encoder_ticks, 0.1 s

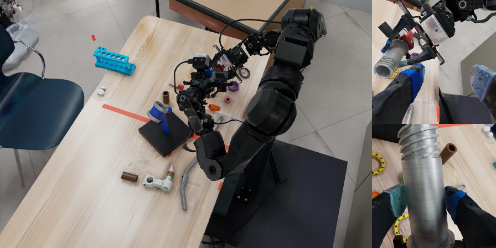R joints -16 52 -16 84 -3 22 24, 259 -175 128, 60 63 -49, 80 -45 39, 35. L joints -24 -23 40 102 -73 -34 58, 204 -86 268, -13 -93 -35, -93 -1 38, 46. Camera -20 739 1240, 21 -52 -83, -93 -38 0
1867,2641,1863,3005,2011,2302,2322,35,1771,1787,2505,3212,1221,1659,2708,46

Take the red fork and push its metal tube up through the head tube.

1823,2680,1848,3016,1911,2212,2486,0,1755,1774,2530,3209,1218,1667,2690,45
